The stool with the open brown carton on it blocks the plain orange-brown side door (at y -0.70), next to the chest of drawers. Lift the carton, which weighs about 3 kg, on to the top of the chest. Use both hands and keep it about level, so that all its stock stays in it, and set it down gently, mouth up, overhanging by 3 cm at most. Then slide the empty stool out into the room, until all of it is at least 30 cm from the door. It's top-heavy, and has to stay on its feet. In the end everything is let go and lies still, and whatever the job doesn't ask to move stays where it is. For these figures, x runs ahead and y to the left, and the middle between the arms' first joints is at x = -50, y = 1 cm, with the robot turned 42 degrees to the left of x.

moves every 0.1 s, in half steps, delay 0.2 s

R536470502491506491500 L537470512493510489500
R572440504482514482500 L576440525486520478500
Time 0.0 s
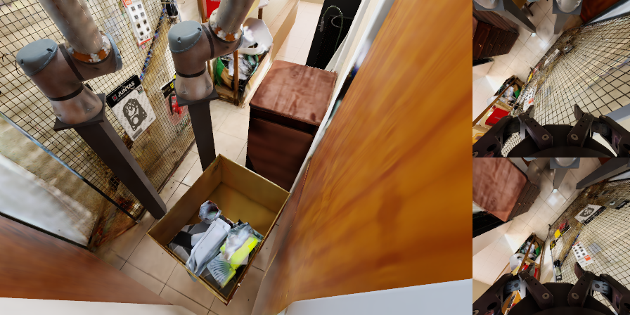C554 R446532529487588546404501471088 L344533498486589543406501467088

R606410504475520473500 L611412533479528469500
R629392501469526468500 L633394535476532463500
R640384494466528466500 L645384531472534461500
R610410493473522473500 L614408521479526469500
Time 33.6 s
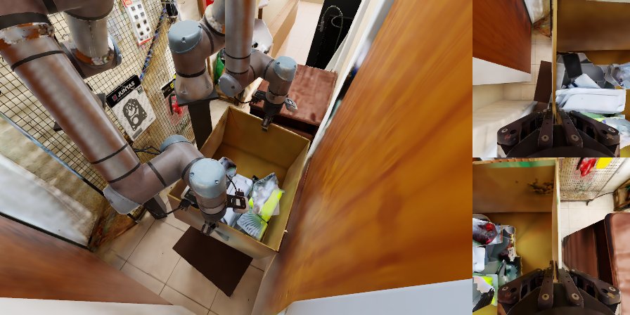C554 R534674414491599505542499591007 L485674308499600500542500591007

R488538466 L491534471
R488538466 L491536471
R488538466 L491536471
R488538466 L491536471
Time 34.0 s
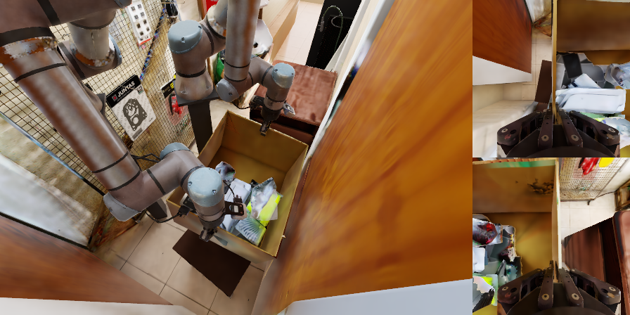C554 R533679410491599505542499591007 L484679304499600500542500591007

R488538466 L491536471
R488538466 L491536471
R488538466 L491536471
R488538466 L491536471
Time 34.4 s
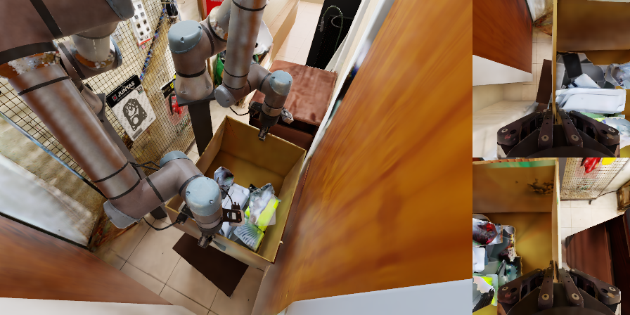C554 R531683408491599505542499591007 L483683301499600500542500591007

R488538466 L491536471
R488538466 L491534471
R488538466 L491534471
R488538466 L491534471
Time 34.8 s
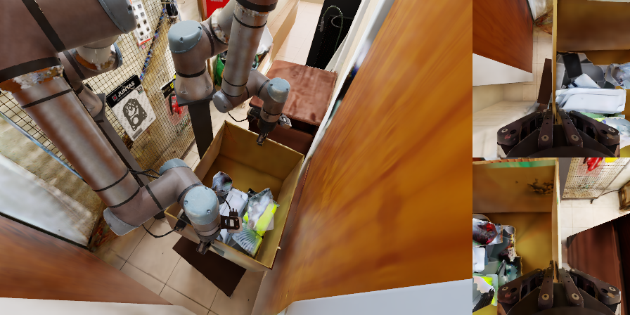C554 R530688404491599505542499591007 L481689298500600500542500591007

R488538466 L491536471
R486538466 L491536471
R486538466 L491536471
R486538466 L491536471
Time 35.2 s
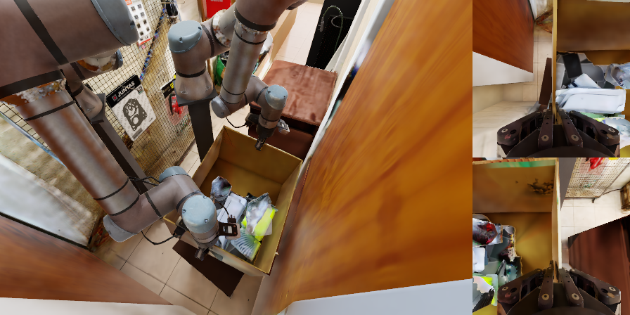C554 R528693401491599505542499591007 L479693294500600500542500591007

R488538466 L491536471
R488538466 L491536473
R488538466 L491536473
R488540468 L491538473
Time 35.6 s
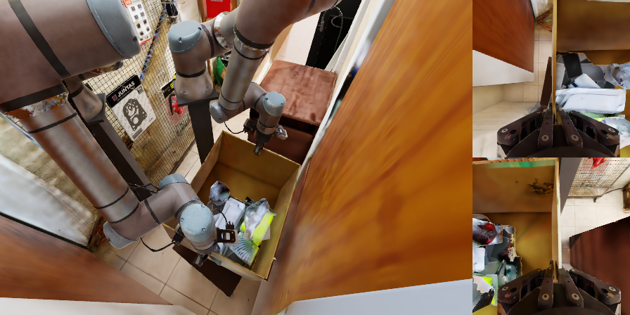C554 R527697397491599505542499591007 L478698291500600500542500591007

R488540468 L491538473
R488540468 L491538473
R488540468 L491538473
R490540469 L493538475
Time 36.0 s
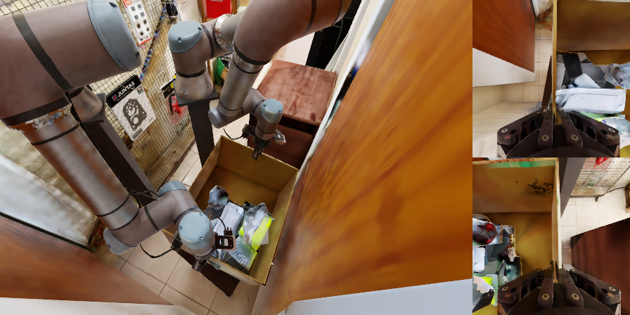C554 R525702395491599505542499591007 L477702288500600500542500591007

R487540476 L492538483
R486542484 L489540489
R485544490 L488542497
R483544494 L486542500
